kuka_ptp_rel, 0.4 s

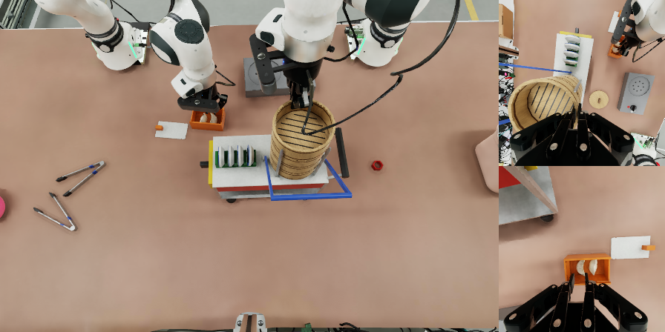R joints 56 11 -3 -138 1 150 60, 296 -129 83, 0 0 -100, -12 -99 0, 27. L joints -21 10 -24 -96 8 104 32, 460 124 371, 3 3 -100, -98 -19 -4, 7. Camera 829 27 933, -35 -2 -94, 0 100 -2

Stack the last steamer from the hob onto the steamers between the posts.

R: GRIP(26.9)
L: PTP_REL {A1 0.00, A2 -0.05, A3 0.08, A4 0.04, A5 -0.21, A6 0.04, A7 0.08}
L: GRIP(0.0)
